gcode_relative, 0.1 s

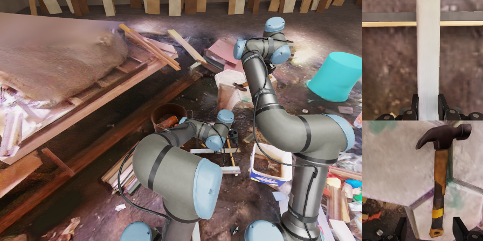R 795 -412 373, 28 -21 -94, 88 44 17, 60. L 454 -138 59, 0 0 -100, -100 -2 0, 26. Camera -70 53 946, 65 1 -76, 0 -100 -2

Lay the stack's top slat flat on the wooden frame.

T1 G91 G1 X0.0 Y0.0 Z0.0 A0.0 B0.0 C0.0 S60.5
T2 G91 G1 X0.0 Y0.0 Z0.0 A0.0 B0.0 C0.0 S6.2
